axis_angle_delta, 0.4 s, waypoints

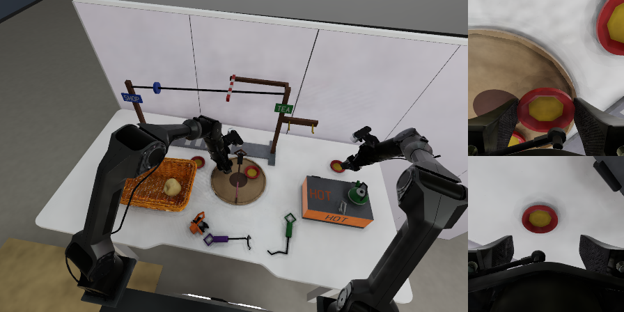R 493 -384 88, 32 31 -89, -67 74 1, 77. L 419 81 41, 13 -17 -98, 80 60 0, 59. Camera -95 -26 758, 62 8 -78, 17 -98 3

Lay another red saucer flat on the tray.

right position: 0.3 -0.3 0.0; rotation: -0.66 -0.25 -0.71 1.0; gripper: 7.8
left position: 0.1 -0.7 0.7; rotation: -0.59 -0.52 -0.61 1.3; gripper: 1.8
